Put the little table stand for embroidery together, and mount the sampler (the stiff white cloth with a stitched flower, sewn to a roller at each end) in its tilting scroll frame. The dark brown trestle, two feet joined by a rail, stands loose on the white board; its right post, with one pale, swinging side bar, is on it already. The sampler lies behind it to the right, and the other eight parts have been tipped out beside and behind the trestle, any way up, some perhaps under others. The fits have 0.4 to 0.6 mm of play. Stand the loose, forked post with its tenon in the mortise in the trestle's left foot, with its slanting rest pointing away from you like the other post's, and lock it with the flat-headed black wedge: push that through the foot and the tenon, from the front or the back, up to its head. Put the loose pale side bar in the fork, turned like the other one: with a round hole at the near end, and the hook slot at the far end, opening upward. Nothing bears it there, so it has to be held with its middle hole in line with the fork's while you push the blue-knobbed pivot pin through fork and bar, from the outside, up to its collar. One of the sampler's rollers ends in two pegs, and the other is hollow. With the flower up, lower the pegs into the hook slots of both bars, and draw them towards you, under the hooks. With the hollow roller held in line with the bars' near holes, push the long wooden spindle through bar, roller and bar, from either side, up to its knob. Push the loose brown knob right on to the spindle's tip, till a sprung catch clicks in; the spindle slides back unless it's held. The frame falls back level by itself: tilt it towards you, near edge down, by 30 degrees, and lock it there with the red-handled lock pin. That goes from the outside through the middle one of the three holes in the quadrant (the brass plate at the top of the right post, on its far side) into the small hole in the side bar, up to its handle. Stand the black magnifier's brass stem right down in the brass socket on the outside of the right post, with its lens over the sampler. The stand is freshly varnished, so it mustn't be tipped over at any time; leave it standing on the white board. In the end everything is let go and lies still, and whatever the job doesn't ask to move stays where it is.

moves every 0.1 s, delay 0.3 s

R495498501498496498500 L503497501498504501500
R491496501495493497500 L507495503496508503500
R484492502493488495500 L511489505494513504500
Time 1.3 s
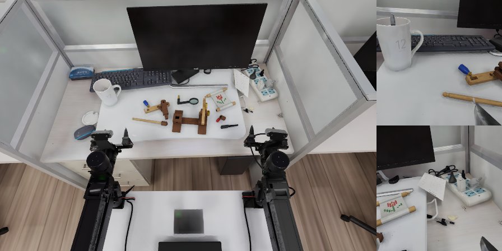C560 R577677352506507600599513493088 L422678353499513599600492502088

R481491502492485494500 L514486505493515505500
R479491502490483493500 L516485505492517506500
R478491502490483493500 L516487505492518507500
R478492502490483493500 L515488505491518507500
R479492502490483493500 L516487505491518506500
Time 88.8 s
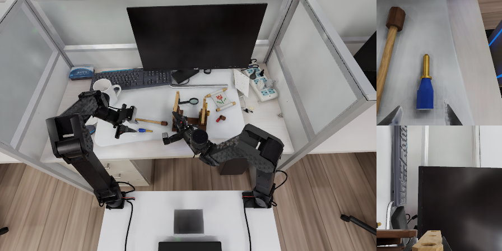C560 R482671369445494583501400493022 L441698363567574499495503400040

L504510501
L504508501
L504508501
L504509501
L503508501500500500500
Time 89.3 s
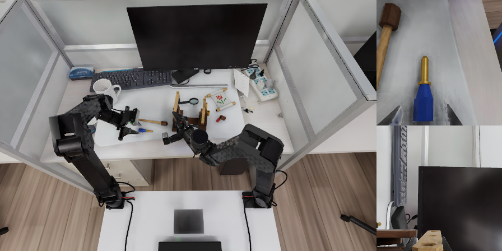C560 R482671369445494583501400493022 L443702363568573499494504400040

L502506501
L501503501
L500502501
L500502500
L500502500499500499468
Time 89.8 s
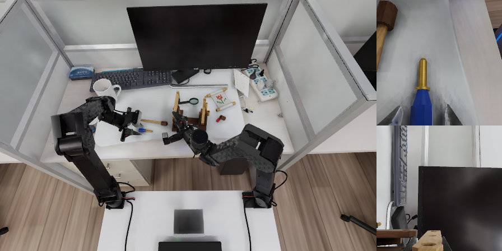C560 R482671369445494583501400493022 L444705363568573499494505400040

L500501501499500499468
L500501501500500500480
L499500501500500500491
L499500500500500500491
L500500500500500500491
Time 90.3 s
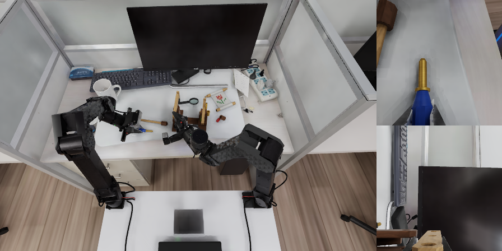C560 R482671369445494583501400493022 L444705363568573499494504400018

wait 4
L500492500
L500484500
L505473497500501499490
L510467494500502498490
L520466497499503495490
L528467503498504493490
L530473513498503494490
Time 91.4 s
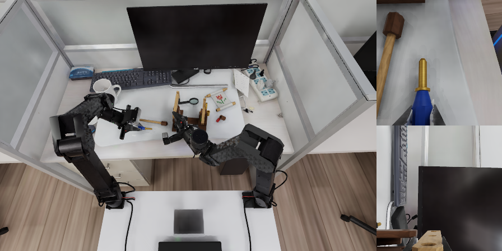C560 R482671369445494583501400493022 L444701364568573499494504400018

L527480520498502495490
L523486521498501496490
L520488520498501496490
L518490517498501497490
L516493514498501498490
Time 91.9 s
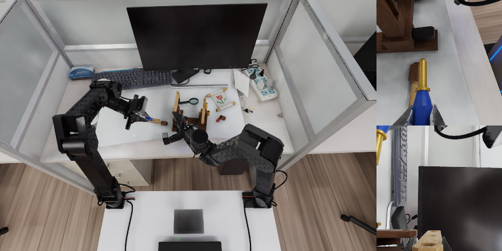C560 R482671369445494583501400493022 L456687369573568495488505401018

L514494511
L511495509
L509496506499500498490
L509497504
L509497503
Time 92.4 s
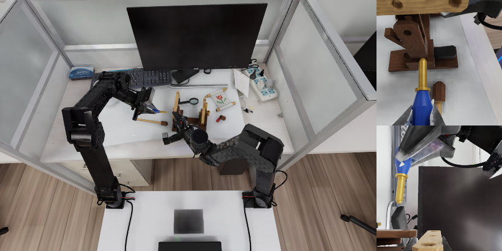C560 R482671369445494583501400493022 L464683376575566492486504401018

L509496504
L509496505
L509497505
L507498503
L504498501
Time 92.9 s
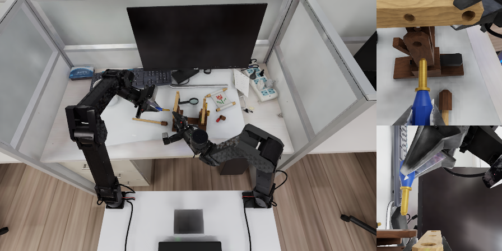C560 R482671369445494583501400493022 L467683378575566491486503401018

L502498501
L502498501
L502498501
L502498500
L502499500
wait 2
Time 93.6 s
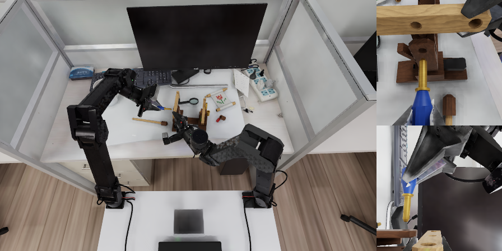C560 R482671369445494583501400493022 L469682379575565491486503401018

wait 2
R500502500501501500490 L503500500
R500504499 L505500500
R500506500 L504500499
R501507500
R501507500
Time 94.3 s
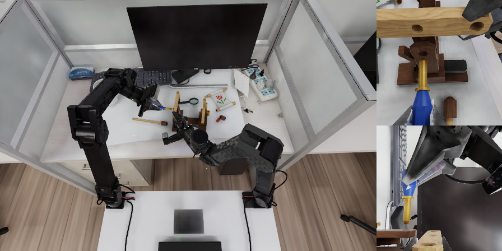C560 R482671369445493583501400493022 L470682379576565491486503401018

R501506501
R500505501
R500503501
R501502501
hold
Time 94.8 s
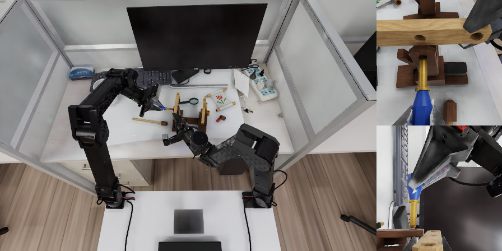C560 R482673369445493584501400493022 L470682379576565491486502401018

R501502501
hold
hold
hold
hold
R500505500 L501500500
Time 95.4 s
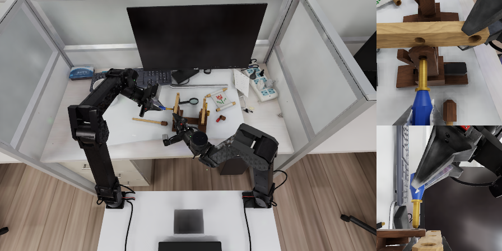C560 R482674369446493584501400492022 L470682379576565491486503401018

R500508500 L502500500
R500508500 L503500500
R500505500 L503500500
R501506501 L503500500
R501507501 L502500500
R500505500
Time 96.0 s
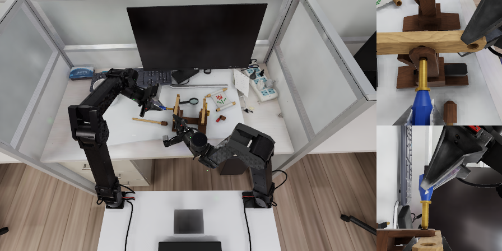C560 R482677369446494584500400493022 L471682379576565491487503401018

L502500500508500500490
L502500501516500499490
L502499503522500499490
L503500503522500499490
L503500503506501500490
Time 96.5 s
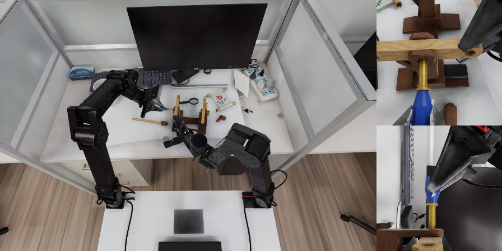C560 R482679369446493584501400493022 L471682378576565495487508401018

L503500502490501501490
L502502500488500501490
L502502497494500500490
L502501499
hold
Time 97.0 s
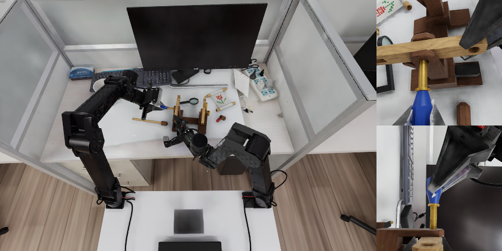C560 R482679369446493584501400492022 L472682379576565503487520403018

hold
hold
hold
hold
hold
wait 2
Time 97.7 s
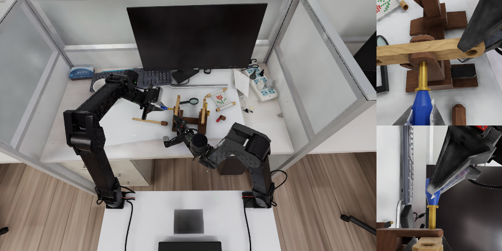C560 R482679369446493584501400492022 L472682379576565501487517402018

R499500499 L500500500492500501490
R498500498499499499490 L500500499485500501490
R498500499 L502501497480500502490
L503500497478500502490
R499498499 L502500497478500502490
R499498499 L503500497478499502490
L503500497494499500490
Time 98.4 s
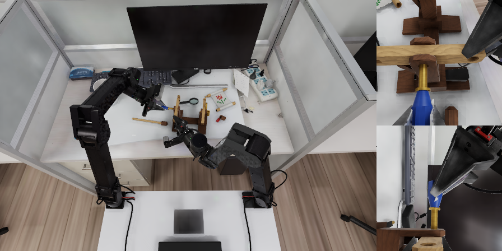C560 R482679369446494584500400493022 L473682379575565488486498401018

L503500498510500498490
L504500500521501498490
L503500502523501499490
L503500502523501499490
L502499502523501499490
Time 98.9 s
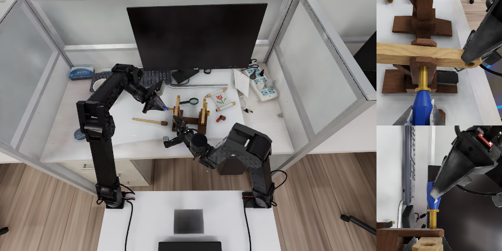C560 R482679369446495584500400494022 L474682378575564482488487402018

L501499502523501499490
L501499502523500499490
L501499502515500500490
L501499502507500501490
hold
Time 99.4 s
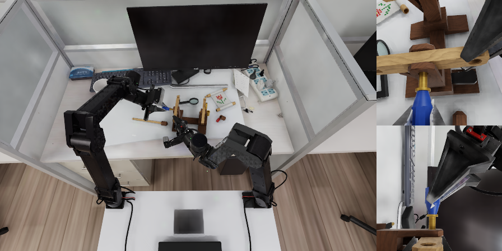C560 R482679369445494583500400493022 L475682378577563504487521403018

hold
hold
R501500500500501500516 L501500501493501501490
R501500500500501500516 L502501501485501502490
R506501491500500500513 L503502499480501502490
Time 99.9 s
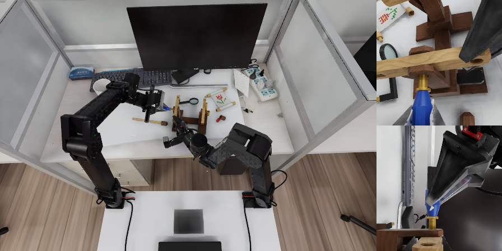C560 R482679369445495583500400493022 L475682379578562509487529405018

R512502483 L502502497481500502490
R511500483 L502501497485500501490
R510498486 L501502497488500501490
R509499488 L502501498489500501490
R509499490 L502501498490500501490
